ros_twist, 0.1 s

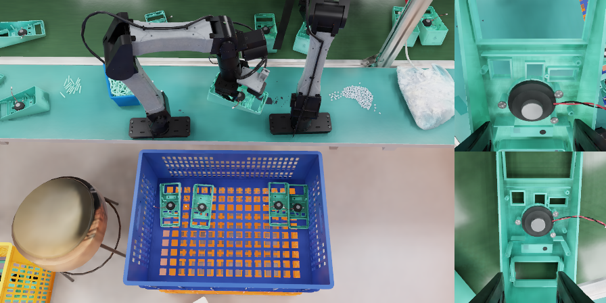R 373 -295 87, 3 0 -100, -40 -92 -1, 39. L 43 -18 152, 0 -11 -99, -93 37 -4, 58. Camera -547 -3 1057, 40 1 -92, -2 -100 -2

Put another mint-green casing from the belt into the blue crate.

right_twist: {linear: {x: 0.000, y: 0.000, z: 0.000}, angular: {x: 0.00, y: 0.00, z: 0.00}}
right_gripper: {position: 0.038}
left_twist: {linear: {x: -0.204, y: -0.066, z: -0.037}, angular: {x: 0.12, y: -0.06, z: -1.18}}
left_gripper: {position: 0.070}
